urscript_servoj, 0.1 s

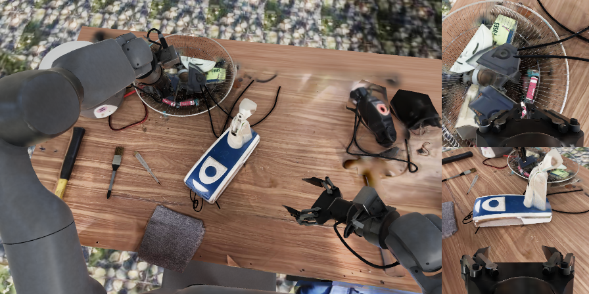R joints -143 15 107 139 65 -39 -28, 329 -171 172, 41 58 -71, 82 -58 0, 87. L joints 120 75 -44 -71 -101 15 33, 652 199 70, 26 -17 -95, -88 -45 -16, 7. Camera 128 -4 927, 38 4 -93, 9 -100 0
servoj([-2.4942, 0.2656, 1.8724, 2.4202, 1.1274, -0.6876, -0.4860]) # right
rq_move(4) # right
servoj([2.0953, 1.3170, -0.7623, -1.2446, -1.7607, 0.2557, 0.5713]) # left
rq_move(234) # left

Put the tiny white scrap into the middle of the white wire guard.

rq_move(2) # right
servoj([2.2007, 1.3314, -0.8304, -1.1333, -1.6992, 0.2185, 0.5582]) # left
rq_move(255) # left
